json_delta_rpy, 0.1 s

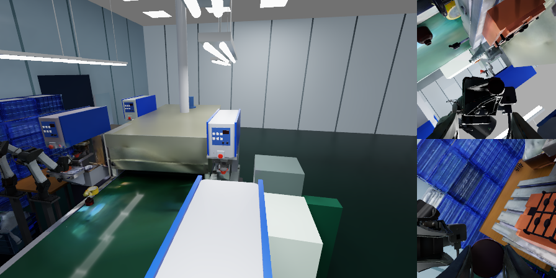R 289 -33 318, 49 87 -12, 52 -39 -76, 27. L 249 101 311, 36 -87 -32, 83 14 54, 42. Camera -1129 -1723 1119, 93 19 -31, 20 -98 0

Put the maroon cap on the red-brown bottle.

{"right": {"position": {"x": -3.0, "y": -12.2, "z": -6.7}, "rotation": {"roll": -1.6, "pitch": -1.3, "yaw": -1.4}, "grip": 0.00}, "left": {"position": {"x": -2.8, "y": -2.5, "z": 0.9}, "rotation": {"roll": 2.1, "pitch": -2.6, "yaw": -1.8}}}
